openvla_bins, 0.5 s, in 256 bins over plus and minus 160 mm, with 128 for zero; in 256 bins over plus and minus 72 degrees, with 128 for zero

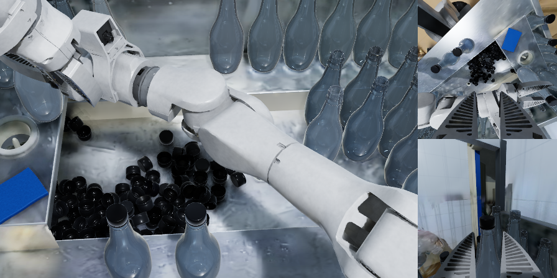R -298 -154 909, -87 -32 38, 48 -71 51, 57. L -166 -67 733, 17 31 94, -83 -47 30, 49. Camera 981, 0 -59 -81

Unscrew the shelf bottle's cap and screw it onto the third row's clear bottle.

128 128 128 128 128 128 0 128 128 128 128 128 128 107
